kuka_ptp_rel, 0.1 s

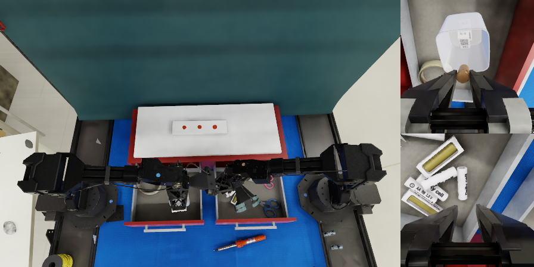R joints -8 12 19 7 54 -126, 36 -69 69, -7 11 -99, -41 90 13, 22. L joints 2 5 11 -1 79 -4, 5 113 154, -1 9 -100, -99 -10 0, 14. Camera -158 30 1012, 41 0 -91, -2 -100 0

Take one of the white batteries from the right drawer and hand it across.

R: PTP_REL {A1 -0.02, A2 0.06, A3 0.03, A4 0.00, A5 -0.09, A6 -0.02}
R: GRIP(21.0)
L: PTP_REL {A1 -0.01, A2 -0.03, A3 0.06, A4 -0.01, A5 -0.05, A6 0.18}
L: GRIP(6.8)
